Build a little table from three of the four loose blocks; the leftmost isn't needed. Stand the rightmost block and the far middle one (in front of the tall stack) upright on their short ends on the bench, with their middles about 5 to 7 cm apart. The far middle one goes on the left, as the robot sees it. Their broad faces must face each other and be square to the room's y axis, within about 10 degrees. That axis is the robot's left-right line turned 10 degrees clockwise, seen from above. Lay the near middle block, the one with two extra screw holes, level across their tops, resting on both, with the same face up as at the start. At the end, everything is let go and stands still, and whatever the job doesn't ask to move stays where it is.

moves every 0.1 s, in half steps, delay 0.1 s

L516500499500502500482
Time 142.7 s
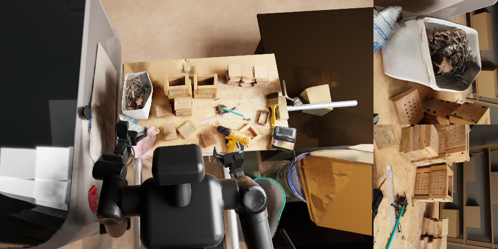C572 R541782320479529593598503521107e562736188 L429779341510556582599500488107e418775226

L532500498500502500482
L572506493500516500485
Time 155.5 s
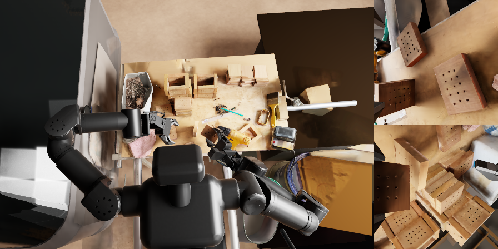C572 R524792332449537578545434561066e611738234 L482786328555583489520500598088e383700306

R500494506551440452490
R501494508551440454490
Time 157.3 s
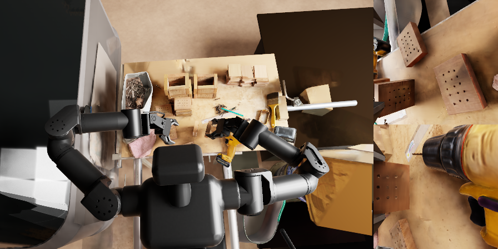C572 R522799339436575513476496403066e613735275 L482786328555583489520500598088e383700306

R488532499502494498490
R498522500
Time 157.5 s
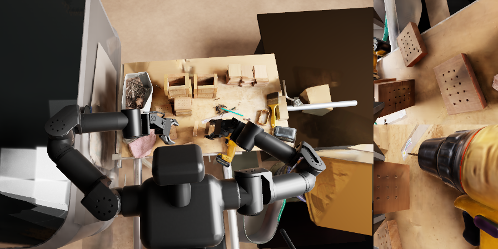C572 R521803339437577512481500402066e611737276 L482786328555583489520500598088e383700306

R498514500
R500510500
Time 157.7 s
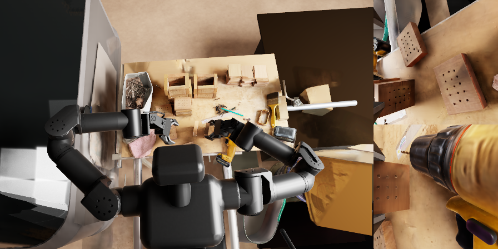C572 R520805339437577512482500402066e611738276 L482786328555583489520500598088e383700306

R500512498
R498508498
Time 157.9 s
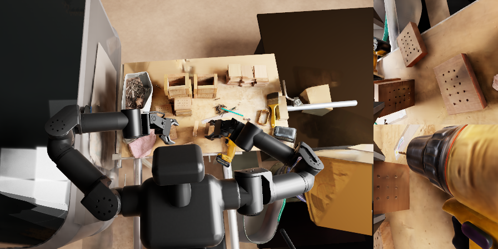C572 R521806339437577512482500402066e611738276 L482786328555583489520500598088e383700306

R500506498
R500506498
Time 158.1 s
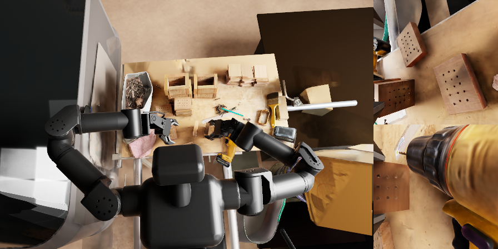C572 R520806339437577512482501402065e611738276 L482786328555583489520500598088e383700306

R500506498
R500506498
R500506498
R500506496
R500506496
R500506498500502500523 L508500493498492502500
R500506498500502500523 L515500489494486504500
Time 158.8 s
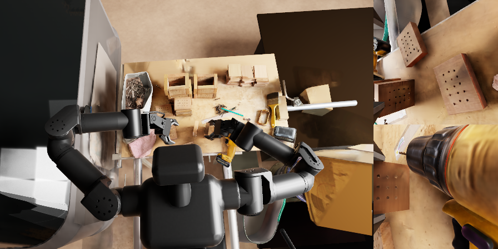C572 R520806339437577512482501402066e611738276 L482786328555583490518500598088e383700306

R500506496498500500521 L523500482487470511500
R500502498500500500507 L525504484481454517500
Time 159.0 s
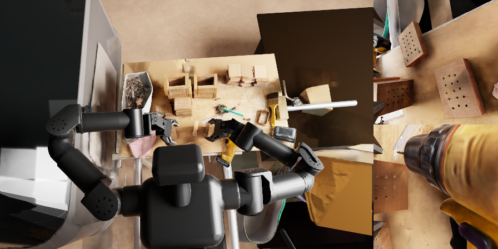C572 R521806339437577512481500402084e611738275 L483786326554584492510504599088e385700307

R504486500 L525504486479448519500
R508470497 L523504488477444520500
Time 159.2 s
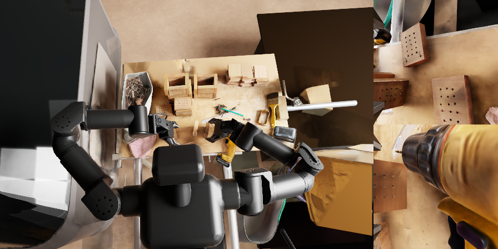C572 R521806338437577512481500402088e611738275 L485786325549587495490511599088e389700310

R526440494 L521508489475442520500
R541416491 L521510491475440522500
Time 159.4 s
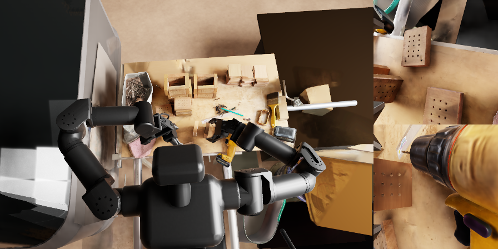C572 R522802338437576512481500402088e613734275 L486787323543590497468518593088e393701313

R569422483 L521512491475436522500
R584438472 L519516489474434524500
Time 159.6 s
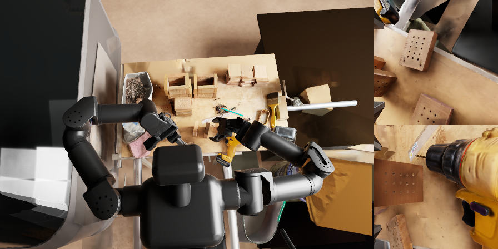C572 R526794336436576512481500402088e616725273 L488787323536593498446523581088e397702315

R584468466 L517520485472432524500
R574486469 L519522485472432526500
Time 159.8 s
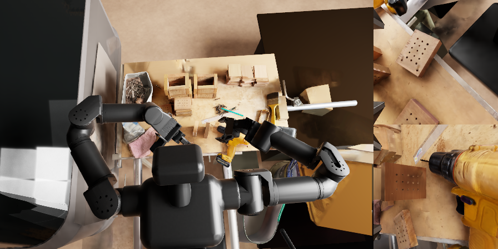C572 R534788334436575513481501402088e620711269 L490788322529596497426524563088e401704317

R552498474 L519524481470430526500
R539502483 L521524481470428526500
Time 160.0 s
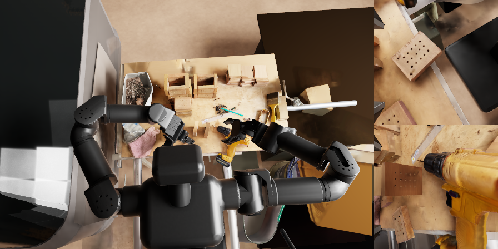C572 R540786331436576513482501402088e621699267 L492790320521598494411522539088e403706318

R518502493 L519524479470430524500
R508502497 L520522477471434522500
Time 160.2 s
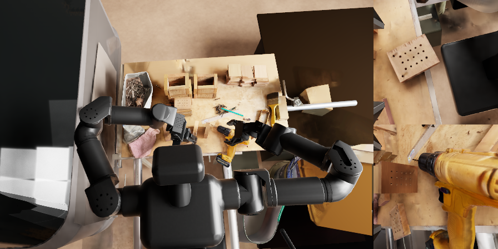C572 R543786330437576513481501402088e621695267 L493792319514598488402515512088e406709319

L519526479475444520500
L518528477479454515500
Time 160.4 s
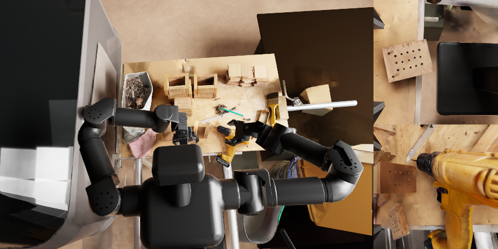C572 R543786330437577513481501402088e621694267 L495794318510598482401508487088e408713320

L515528483489474509500
L511528487494490504500
